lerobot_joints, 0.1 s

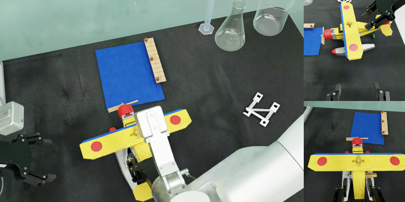R joints 90 17 -120 -120 118 -24 -79, 398 7 122, 76 12 -64, 15 -99 -1, 42. L joints -72 58 89 -77 -40 -2 -64, 438 202 114, 2 -72 -69, -100 -2 0, 70. Camera 98 64 821, 51 -12 -85, -23 -97 0
{"right_j1.pos": 89.7, "right_j2.pos": 17.3, "right_j3.pos": -119.5, "right_j4.pos": -119.5, "right_j5.pos": 117.9, "right_j6.pos": -24.2, "right_j7.pos": -79.2, "right_grip.pos": 59, "left_j1.pos": -72.1, "left_j2.pos": 57.9, "left_j3.pos": 88.8, "left_j4.pos": -77.3, "left_j5.pos": -39.7, "left_j6.pos": -2.3, "left_j7.pos": -64.0, "left_grip.pos": 99}

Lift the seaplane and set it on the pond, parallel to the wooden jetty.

{"right_j1.pos": 90.3, "right_j2.pos": 17.1, "right_j3.pos": -120.0, "right_j4.pos": -119.2, "right_j5.pos": 118.2, "right_j6.pos": -24.5, "right_j7.pos": -79.1, "right_grip.pos": 59, "left_j1.pos": -72.2, "left_j2.pos": 57.9, "left_j3.pos": 88.9, "left_j4.pos": -77.3, "left_j5.pos": -39.8, "left_j6.pos": -2.3, "left_j7.pos": -64.0, "left_grip.pos": 100}
